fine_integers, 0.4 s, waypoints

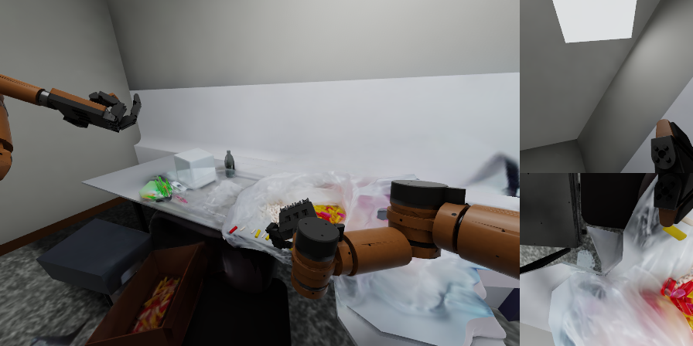R 624 -128 76, 5 -21 -98, -78 60 -17, 61, tips -95 -73 150, -111 -135 154, -86 -152 151, -37 -90 42, -19 -109 34. L 783 515 582, 79 -12 60, -9 -99 -8, 61, tips -96 72 151, -110 134 153, -87 153 151, -37 91 42, -19 109 34. Base. Camera 84 -3 570, 93 2 -38, 2 -100 0
62413,-12795,7599,13394,-27672,3334,6094,-9508,-7260,15003,-11129,-13467,15404,-8635,-15191,15108,-3724,-9023,4248,-1913,-10908,3420,78290,51484,58165,13665,-1720,27694,6121,-9598,7155,15121,-11050,13429,15302,-8675,15346,15124,-3718,9056,4177,-1901,10933,3367,0,0,0

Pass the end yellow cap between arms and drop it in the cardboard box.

64547,-13417,2168,13394,-27672,3334,5959,-9494,-7193,15062,-11100,-13431,15401,-8639,-15195,15105,-3764,-9061,4209,-1914,-10923,3449,78278,51480,58170,13673,-1734,27693,6033,-9590,7066,15196,-10978,13342,15297,-8677,15349,15124,-3729,9071,4177,-1893,10938,3404,-2,6,-3
